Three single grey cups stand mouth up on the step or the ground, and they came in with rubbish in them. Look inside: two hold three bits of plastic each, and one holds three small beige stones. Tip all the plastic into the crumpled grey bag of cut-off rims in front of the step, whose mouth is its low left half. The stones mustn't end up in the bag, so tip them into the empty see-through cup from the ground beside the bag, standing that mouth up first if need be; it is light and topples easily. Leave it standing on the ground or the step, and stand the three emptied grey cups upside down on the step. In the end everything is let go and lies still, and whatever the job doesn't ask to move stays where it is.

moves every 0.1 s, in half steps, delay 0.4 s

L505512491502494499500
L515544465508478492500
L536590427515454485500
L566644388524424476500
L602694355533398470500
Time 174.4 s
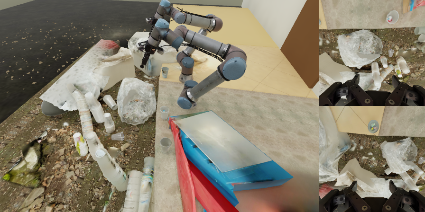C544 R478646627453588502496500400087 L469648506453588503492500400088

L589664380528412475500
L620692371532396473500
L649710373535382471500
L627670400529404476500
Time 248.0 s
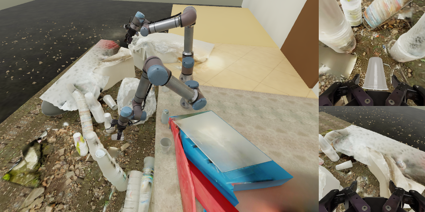C544 R416672649446583489469492595087 L415783452466594499497500600087

L498506501
L500504500500500500460
L500504500500500500460
L503490501500500500460
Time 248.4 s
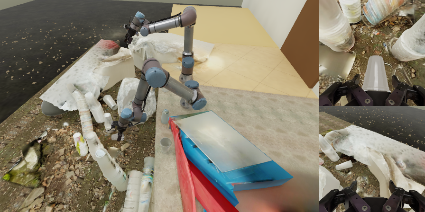C544 R416672649446583489469492595087 L415787452466594499497500600081

L503476501500500500460
L503446501
L503418501
L522382501508492488490
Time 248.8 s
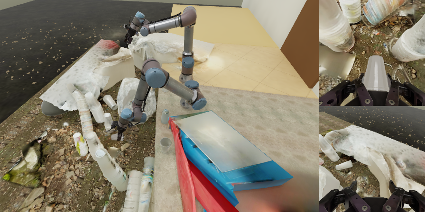C544 R416672649446583489469492595087 L414787452465594499497500600063

L542358501516486478490
L573344503524480465490
L568376501522482471490
L583374500524480465490
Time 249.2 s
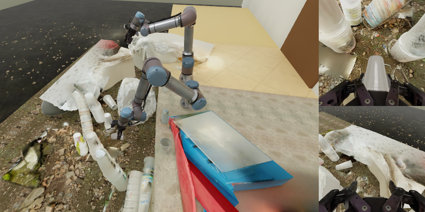C544 R416672649446583489469492595087 L414783452466594499497500600063

L589368503525476463490
L597354501528474459490
L577380501523478468490
L555412502516484478490
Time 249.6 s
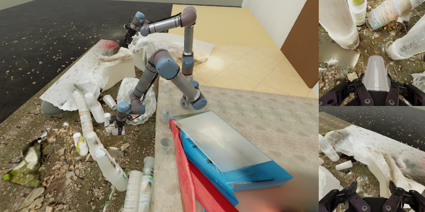C544 R416672649446583489469492595087 L421767453476597505490493599063

L533446501510490487490
L518470501504496494490
L509484500
L504490500
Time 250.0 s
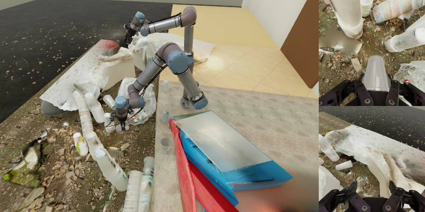C544 R416672649446583489469492595087 L431752453490599514479485597063

L502494499
L502496499
hold
hold
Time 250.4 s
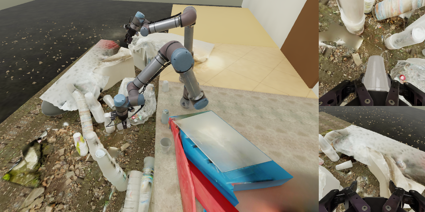C544 R416672649446583489469492595087 L434747453494599516476483596063

hold
L504504498501498497490
L510518498507492490490
L521538497514486478490
L534562498523476464490
L549584498533468451490
L563596499541458438490
L573602503545450428490
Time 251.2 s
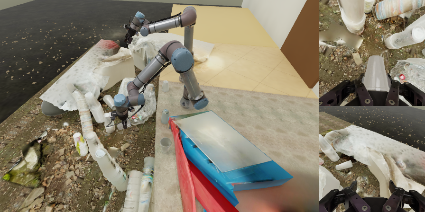C544 R416672649446583489469492595087 L434747453495598517475483595063

L581602506548444420490
L585596509550440415490
L585584509549438413490
L578572509547440414490
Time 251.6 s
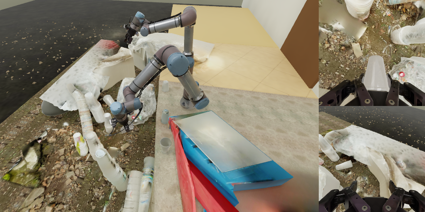C544 R416672649446583489469492595087 L439756452510595529460477589063

L571558508544444417490
L560546506539450426490
L546534506532458438490
L533524505523468453490
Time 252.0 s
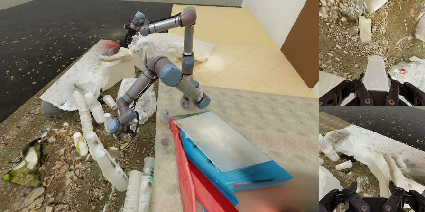C544 R416672649446583489469492595087 L449768453531580552433479571063

L521516504515480469490
L512510501509488481490
L505506502504494489490
L503504501502496495490
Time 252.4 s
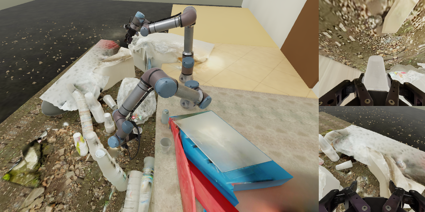C544 R416672649446583489469492595087 L457773454539558571415493552063

hold
hold
hold
L501504502
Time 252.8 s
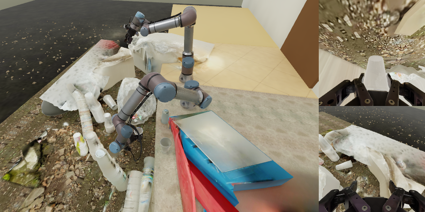C544 R416672649446583489469492595087 L459775454540551576412499547063

L501506502
L501508502
L500508500
L500508500
L500508500
L500508500
L500508500
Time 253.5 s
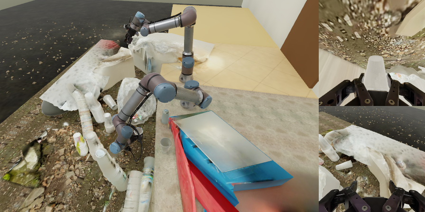C544 R416672649446583489469492595087 L459775454540550577411500546063

L500508500
L500508500
L500508500
L500508500
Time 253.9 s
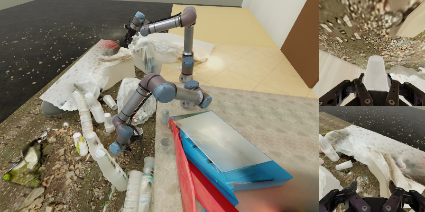C544 R416672649446583489469492595087 L459776454540550577411500546063

L500508500
L500508500
L499508498
L499508498
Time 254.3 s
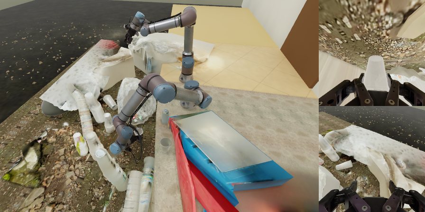C544 R416672649446583489469492595087 L459777454540550577411500546063

L499508498
L500508500
L500508500
L500508500
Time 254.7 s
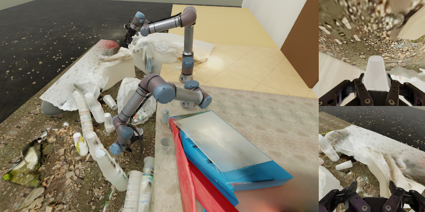C544 R416672649446583489469492595087 L459778454540550577411500546063

L500508500
L500508500
L500508500
L498506501
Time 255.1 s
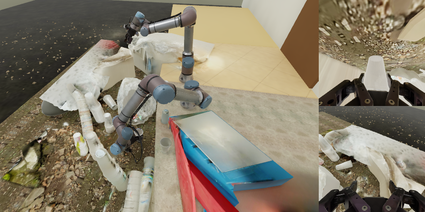C544 R416672649446583489469492595087 L459778454540550577411500546063

L498508501
L500500500
hold
L500498500
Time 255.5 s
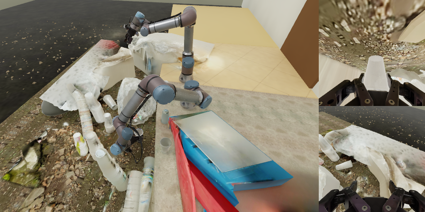C544 R416672649446583489469492595087 L459779454540550577411500546063

L502496499
L502494499
L501492497
L501492497
L499492498
L499494498
L497496499500500500525
L497496499500500500525
L497498499500500500525
L499498498500500500525
L493476490500500500520
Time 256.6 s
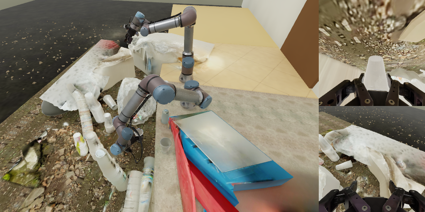C544 R416672649446583489469492595087 L459779454540550577411500546063

L489456481500500500505
L485434472
L483422466
L486398473
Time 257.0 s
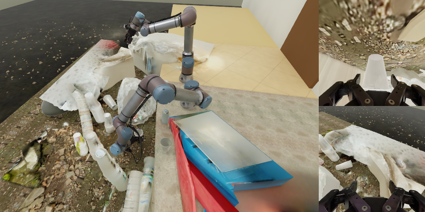C544 R416672649446583489469492595087 L459778454540550577411500546086

L491378480
L495360489
L498348495
L514338483490506511500
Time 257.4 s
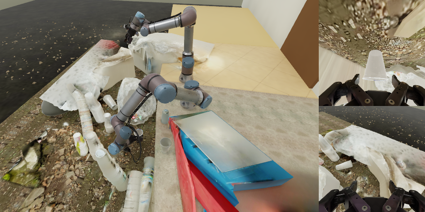C544 R416672649446583489469492595087 L458772451540550577411500546088

L528332470477512521500
L555340447467516530500
L577350427459520536500
L567392438467516530500
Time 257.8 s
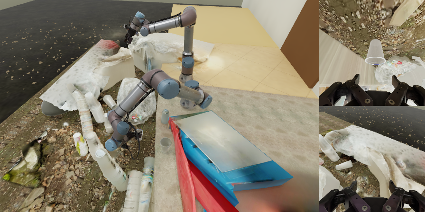C544 R416672649446583489469492595087 L457756449540550577411500546088

L576400429465516529500
L582400422463516530500
L588390413456516530500
L594378406451518533500
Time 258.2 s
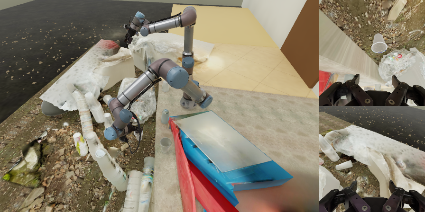C544 R416672649446583489469492595087 L462736444538562568414496551088

L573404428461514526500
L553432451473510518500
L530462474484506509500
L516482486492502506500
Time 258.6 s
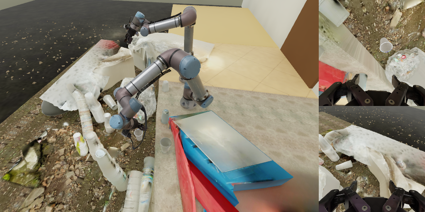C544 R416672649446583489469492595087 L471723435533577555418494557088

L508494494
L504498498
hold
hold
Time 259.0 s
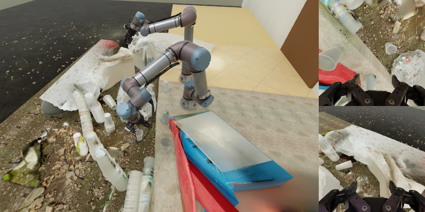C544 R416672649446583489469492595087 L478714427529586543422495562088

hold
hold
L506506493498502501500
L519514479489504505500
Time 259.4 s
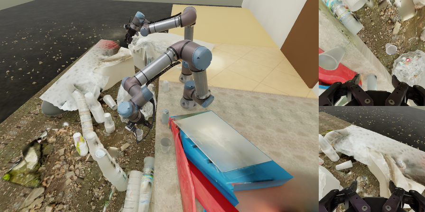C544 R416672649446583489469492595087 L479713427528587541422495562088

L537522455476506510500
L559530430462510519500
L578534409449510523500
L594532395440512527500
L604526393435510526500
L606516399434508525500
L599508413441506520500
